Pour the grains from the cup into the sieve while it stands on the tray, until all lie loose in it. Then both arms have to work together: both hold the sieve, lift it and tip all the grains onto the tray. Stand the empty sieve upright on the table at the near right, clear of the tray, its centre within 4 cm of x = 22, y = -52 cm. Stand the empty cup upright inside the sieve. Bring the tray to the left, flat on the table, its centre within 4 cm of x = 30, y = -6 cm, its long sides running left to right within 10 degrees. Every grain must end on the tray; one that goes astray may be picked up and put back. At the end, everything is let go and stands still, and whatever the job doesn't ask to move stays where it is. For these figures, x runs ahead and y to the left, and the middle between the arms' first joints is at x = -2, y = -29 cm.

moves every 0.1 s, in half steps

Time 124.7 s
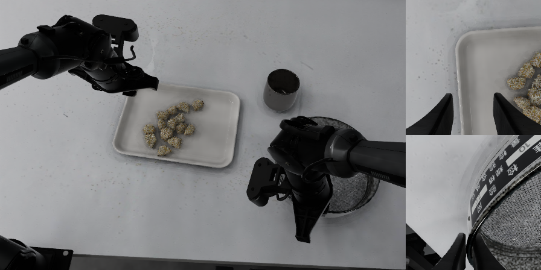C559 R554670305541590489533496594005 L460657366508593537598500480035

R540526475481488485496 L485546489488504507500
R536526477481486485496 L489544489488506507500
R536526477481486485496 L489542489488508507500
R534524475479486486496 L489540489490508507500
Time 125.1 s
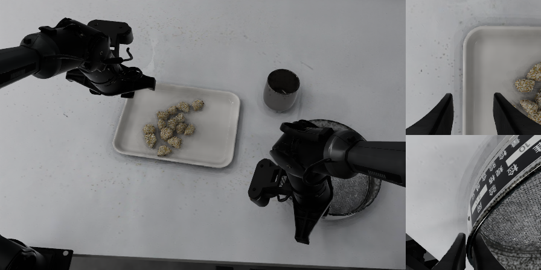C559 R554672305541591489535495593005 L458660366506594535599498488035

R534524475479486486496 L489540487490510507500
R536524473479484486496 L491540487490510507500
R536520473479484486496 L493536488490512507500
R534518471479482486528 L497530488492516507500
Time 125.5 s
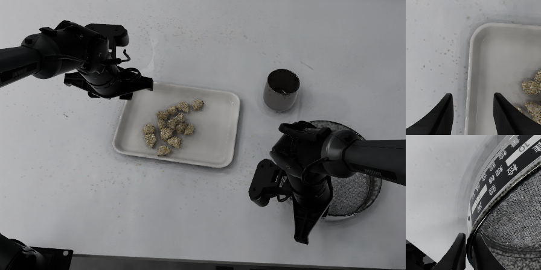C559 R555674305541591489537495593008 L457662365505594533600498493035

R536516471479482486527 L499526488492518507500
R536514469477482486520 L501524488495520508500
R536512469477482484500 L501524488495520508500
R536512469477482484500 L501524488495520508500
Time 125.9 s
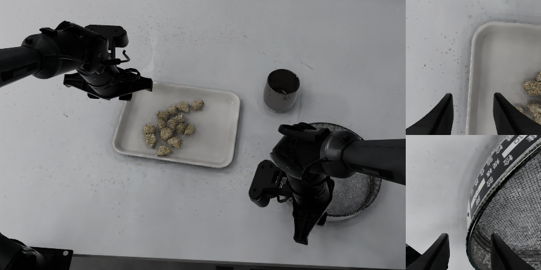C559 R556675305542590488537496593031 L456663365504595532600498493035

R530508474479482486500 L501520488494518506500
R523502480483484491500 L501512492496516506500
R511500489490488495500 L504506496498514504500
R504500496496492498500 L502502498500510502500
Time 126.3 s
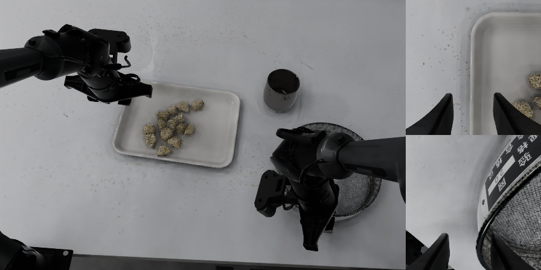C559 R559675302547587484531501595031 L456665364504595530599500487035

hold
hold
hold
hold
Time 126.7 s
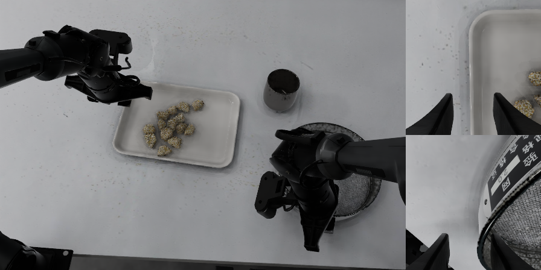C559 R559675302547587484530501595031 L456665364504595530599501485035

R500466500502502502500
R500434500502504504500
R494426521513516511500
R483436545521526518500
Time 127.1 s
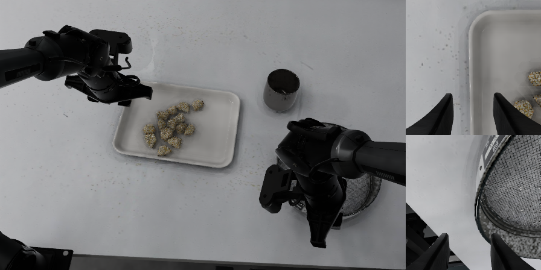C559 R560668303546588485532500595031 L456665364504595530599501485035

R477456566528534524506
R474468578532538526506
R472474584532540526520
R467478593536540527517
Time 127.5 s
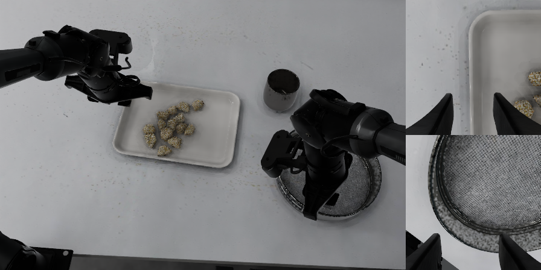C559 R557663313534593489549492587048 L456665364504595530599501485035

R465482597536540529524
R465484599536540529516
R468486603534542530524
R468486605534542530517
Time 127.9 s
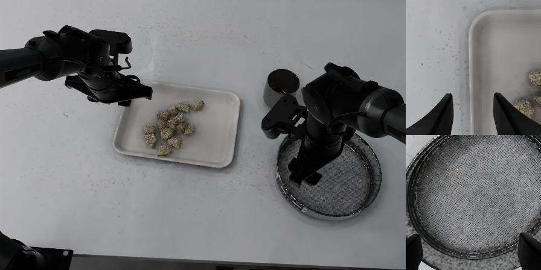C559 R553662326522598499567486573079 L456665364504595530599501485035

R470486607534542530524
R472484606534540528516
R472482608534540530514
R472480610534542530507
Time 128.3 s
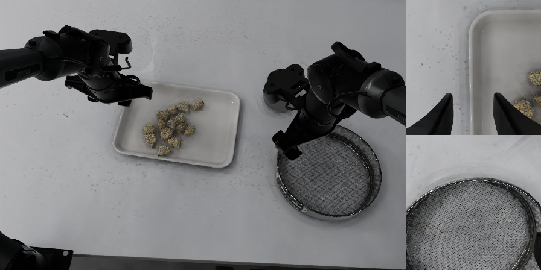C559 R550662340511599510581485556102 L456665364504595530599501485035

R474480610534542532500
R474478612534542532500
R482480584526530524500
R484478577526526522500
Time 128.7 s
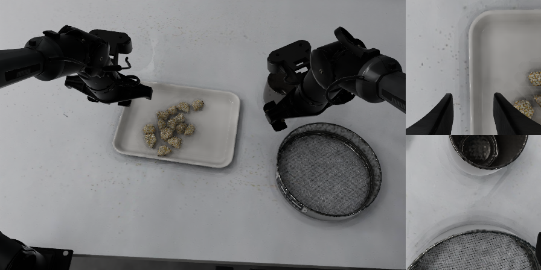C559 R547662353502598521592490539104 L456665364504595530599501485035

R485478573524524520500
R484478577524526522500
R486478561521520518500
R490478555519518517500
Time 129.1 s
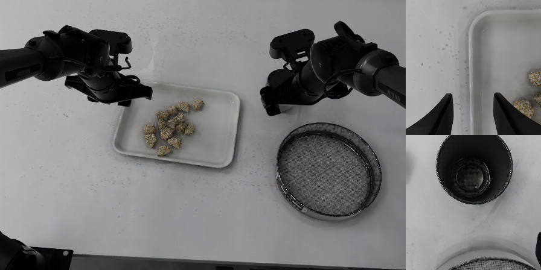C559 R545661361498596528595494529104 L456665364504595530599501485035

R492478551517516515500
R492478553517516515500
R492476549517514515500
R491476545515514513500
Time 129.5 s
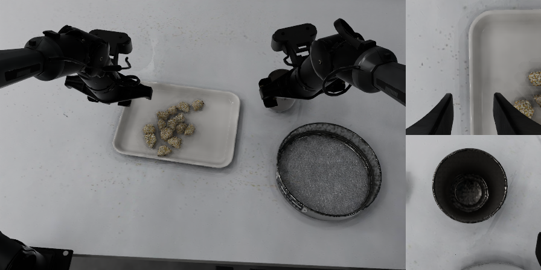C559 R544661365496595532597496524104 L456665364504595530599501485035

R491476545515514513500
R493478545515514513500
R493478543515512513500
R495478536515510511500
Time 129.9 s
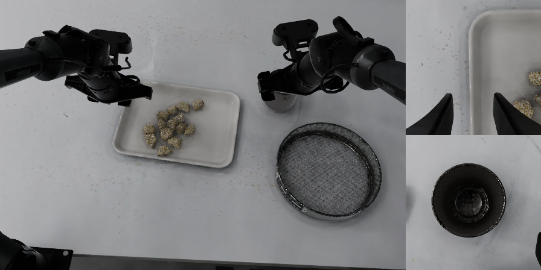C559 R544661368494594534598499519104 L456665364504595530599501485035

R496476532513508509500
R496478528511506507500
R498478526511506507500
R498480524511506507500
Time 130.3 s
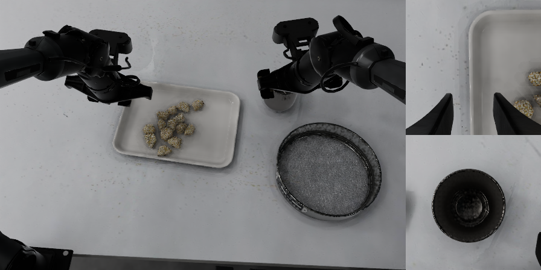C559 R543661369494593536598500518104 L456665364504595530599501485035

R498480522510506505500
R497482520508504505500
R497486512506502504500
R498492506
